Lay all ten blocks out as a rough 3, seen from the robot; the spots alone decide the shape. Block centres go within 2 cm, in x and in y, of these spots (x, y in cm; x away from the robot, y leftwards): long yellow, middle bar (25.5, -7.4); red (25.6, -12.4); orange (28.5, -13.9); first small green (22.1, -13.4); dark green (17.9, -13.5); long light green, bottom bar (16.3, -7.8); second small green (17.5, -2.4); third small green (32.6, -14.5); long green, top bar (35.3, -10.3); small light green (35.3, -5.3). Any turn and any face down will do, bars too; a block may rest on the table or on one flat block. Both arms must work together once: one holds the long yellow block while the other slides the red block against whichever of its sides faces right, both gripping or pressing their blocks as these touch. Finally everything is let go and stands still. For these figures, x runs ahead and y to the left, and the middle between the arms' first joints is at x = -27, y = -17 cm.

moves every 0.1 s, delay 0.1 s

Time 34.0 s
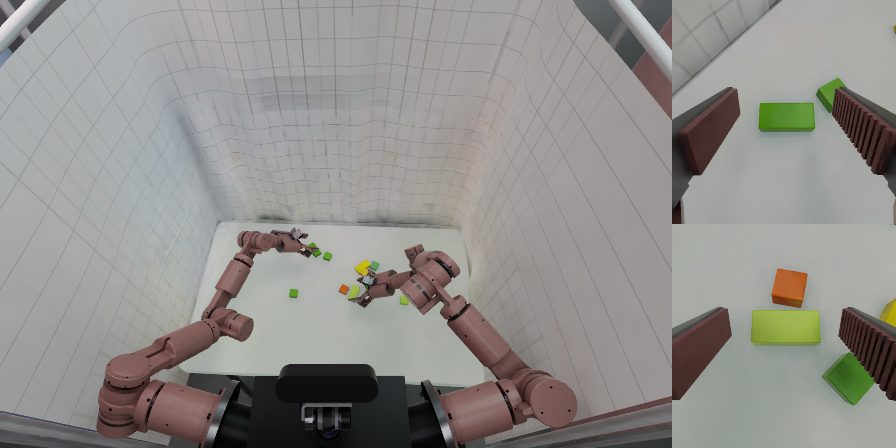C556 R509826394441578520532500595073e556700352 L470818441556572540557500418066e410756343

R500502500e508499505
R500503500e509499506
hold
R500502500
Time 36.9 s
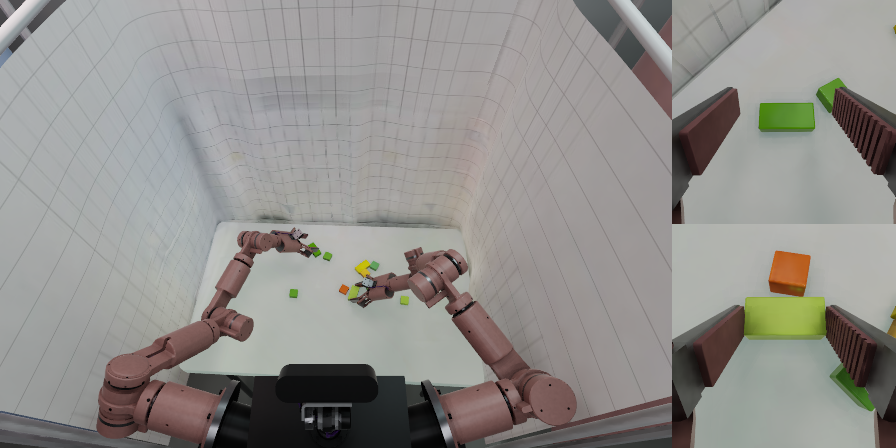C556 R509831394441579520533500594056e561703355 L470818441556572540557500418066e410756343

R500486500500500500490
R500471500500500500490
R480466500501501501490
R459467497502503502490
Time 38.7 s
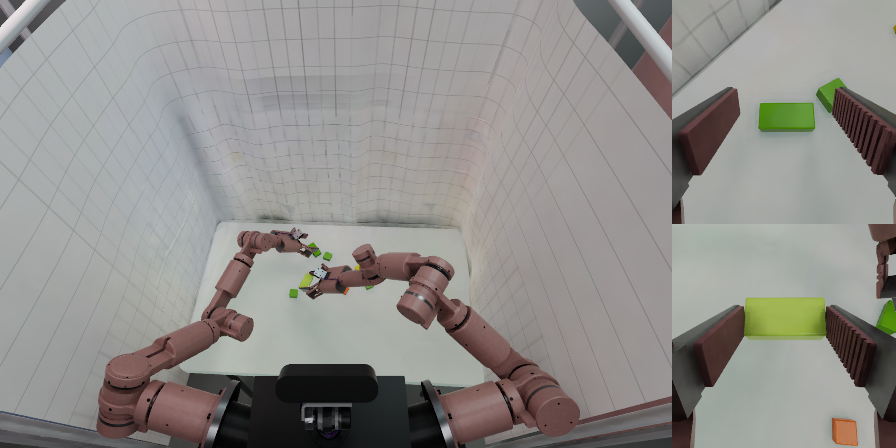C556 R468797390437572530542499591056e546683340 L470818441556572540557500418066e410756343

R503518496498500498490e501511507
R503524495498498498490e501516509
R503529494498498498490e502520510
R503531495498499497490e503523511
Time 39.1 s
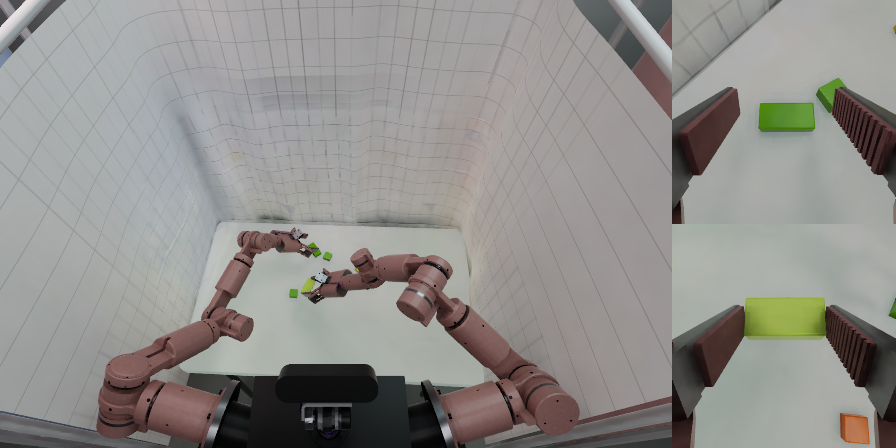C556 R469807388439575527540500592056e547689343 L470818441556572540557500418066e410756343

R501531497e503525511
R497529499e504527511
R497528500501500500490e504528509
R495524501501500501490e504527508
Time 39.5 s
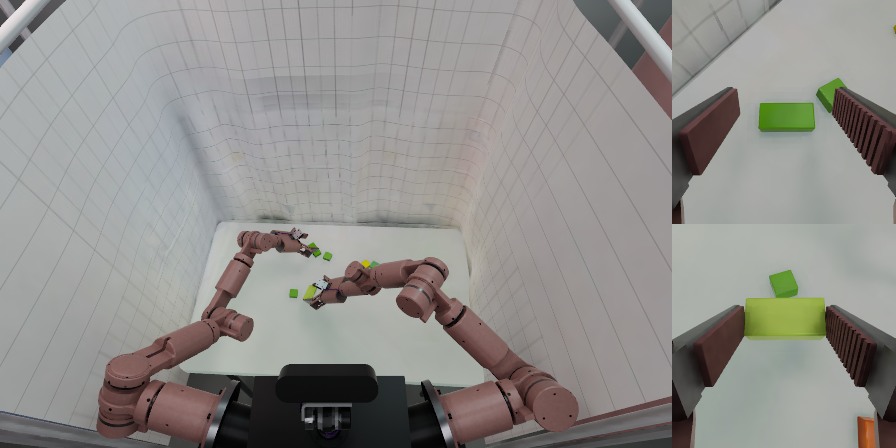C556 R469818388440576526540500591056e548698347 L470818441556572540557500418066e410756343

R494521502501501503490e505526507
R493517504501502503490e505524506
R492512501501500503490e503519503
R495508502501501502490e502514502
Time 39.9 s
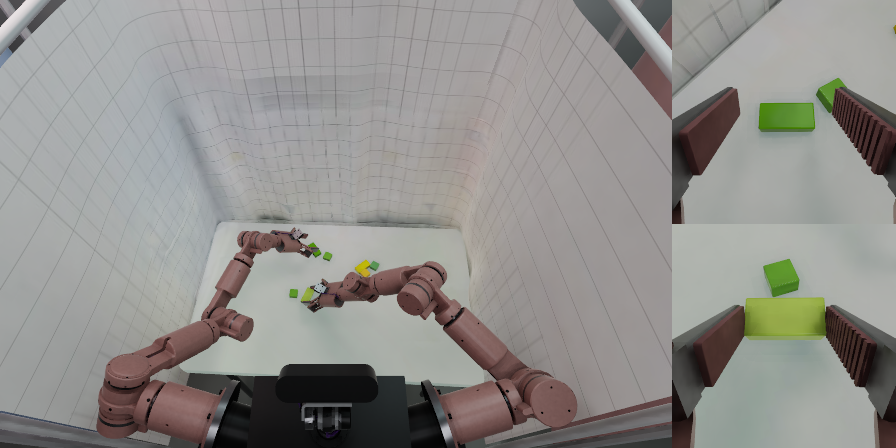C556 R467825389438573529542499591056e550708350 L470818441556572540557500418066e410756343

R496505500e501508501
R498502501e500504500
hold
hold
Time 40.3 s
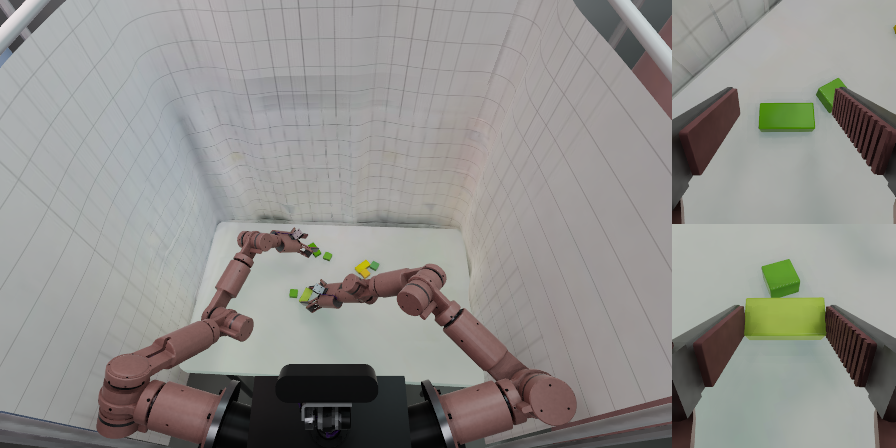C556 R465827390437572530542499591056e550712350 L470818441556572540557500418066e410756343

hold
hold
R500504500e503506502
R499511501e502513501
R499512501e500513499
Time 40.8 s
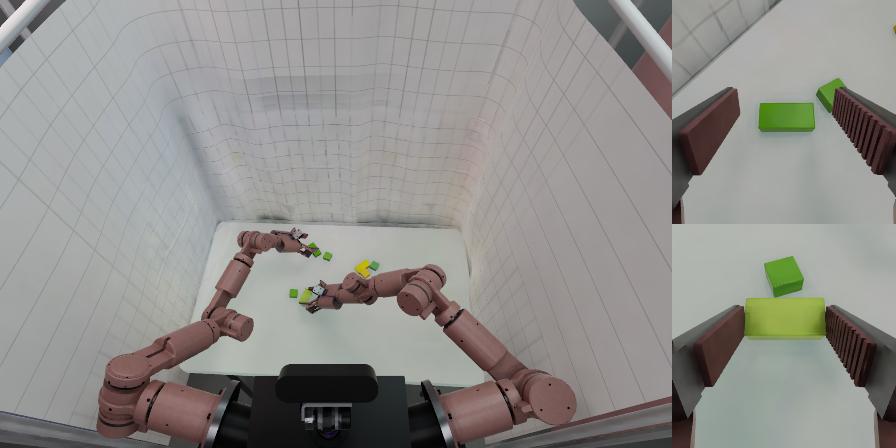C556 R465829390437572530542499591056e550713351 L470818441556572540557500418066e410756343

R500506500e499506499
hold
hold
hold
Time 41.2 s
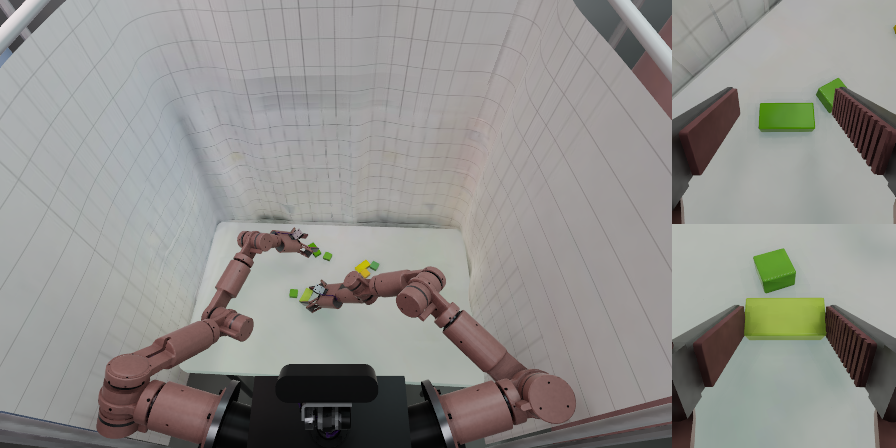C556 R465830391437572530543500590056e551716351 L470818441556572540557500418066e410756343

hold
R500500500500500501514e504502503
R500500500500500501511e504502503
R500500500500500500508
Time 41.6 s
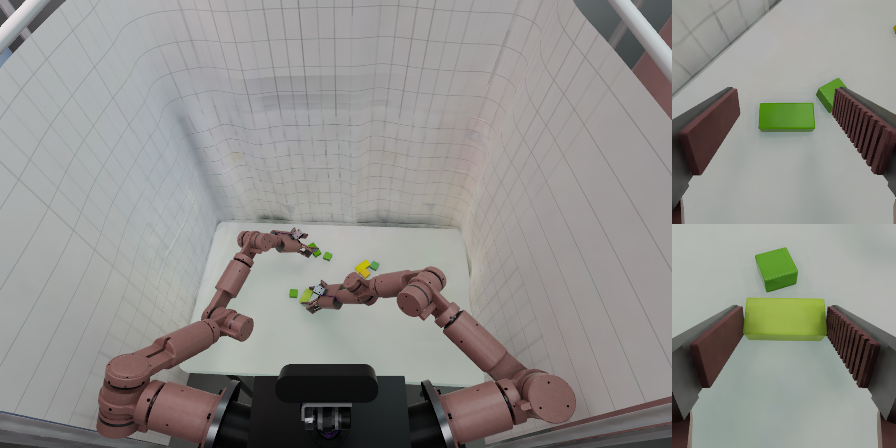C556 R465831390437572530543500590061e551716351 L470818441556572540557500418066e410756343

hold
R500475500
R500451500
R499464503
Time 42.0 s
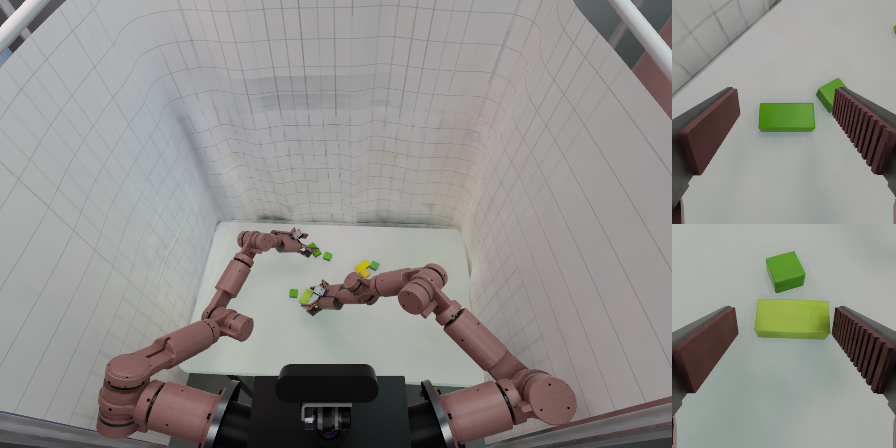C556 R465825389437572529542499591066e551712351 L470818441556572540557500418066e410756343

R500490502
hold
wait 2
R504500503500501500500e501499500
R517503510499504499500e504497502
